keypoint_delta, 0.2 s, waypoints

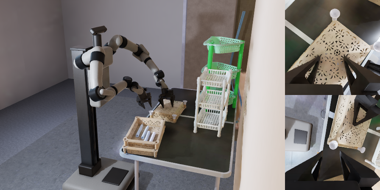R 37 745 1801, 35 91 21, 93 -33 -14, 47. L 190 777 1889, 15 82 -55, -96 -1 -28, 70. Camera 842, 0 34 94, 100 0 0

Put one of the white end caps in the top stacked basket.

R507499493487496522495505502 L504507502502500497510497501
